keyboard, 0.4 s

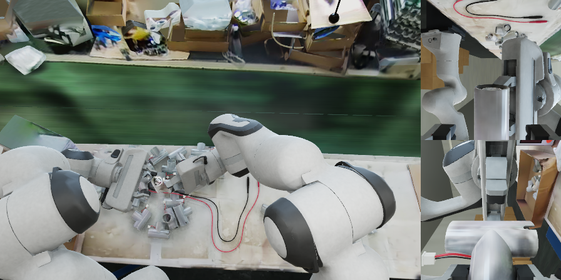R -127 876 272, -87 0 -49, 0 100 0, 32. L -191 880 284, 97 -2 -23, 23 1 97, 53. Camera 1114, -1 90 44, 100 1 0

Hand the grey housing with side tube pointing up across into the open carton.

R> a9 w2 x5 L> d11 s3
